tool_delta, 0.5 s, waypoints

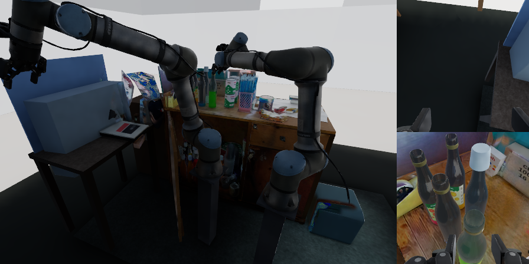R 123 229 1376, -38 70 61, 86 0 52, 44. L -623 156 680, -51 86 7, 18 3 98, 88. Camera 1201, 0 45 89, 100 0 0

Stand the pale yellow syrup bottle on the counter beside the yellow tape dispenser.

R374444507503504503501 L500500500500500500500
